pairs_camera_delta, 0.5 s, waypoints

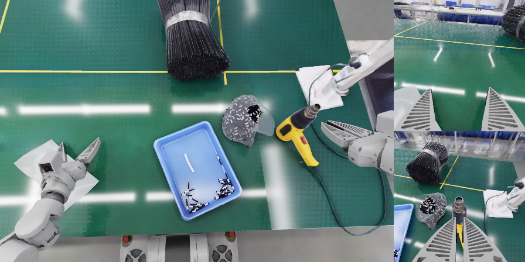R 373 -14 637, -23 -37 90, 96 -25 14, 13. L -424 45 820, -9 -60 80, 99 -14 1, 119. Camera 834, 5 -32 -95

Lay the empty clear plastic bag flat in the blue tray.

R: position x=+0 y=+0 z=+0 rotation rx=+0.1 ry=+0.0 rz=+0.0 grip=+1 | L: position x=-1 y=+8 z=+4 rotation rx=-0.2 ry=+0.0 rz=+0.1 grip=+1
